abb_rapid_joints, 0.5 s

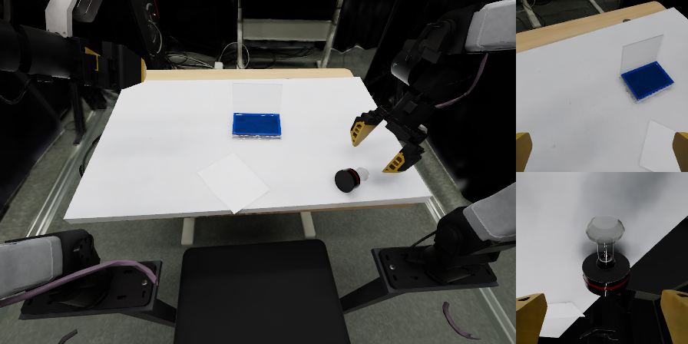R joints 4 89 59 -70 -22 66, 213 -230 88, -19 38 -91, -90 -45 0, 79. L joints 8 62 54 -36 38 18, 307 254 233, 66 -52 -55, -52 -84 17, 94. Camera -100 48 462, 59 -7 -80, -7 -100 3
T_ROB_R: MoveAbsJ [3.9,88.8,59.0,-70.3,-22.5,65.5], vmax, fine, tool0;
T_ROB_R: g_MoveTo 78.8;
T_ROB_L: MoveAbsJ [8.1,61.7,53.6,-35.8,37.6,18.3], vmax, fine, tool0;
T_ROB_L: g_MoveTo 94.0;

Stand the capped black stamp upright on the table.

T_ROB_R: MoveAbsJ [3.8,89.6,55.2,-65.8,-22.7,65.4], vmax, fine, tool0;
T_ROB_R: g_MoveTo 79.5;
T_ROB_L: MoveAbsJ [8.1,61.7,53.6,-35.8,37.5,18.3], vmax, fine, tool0;
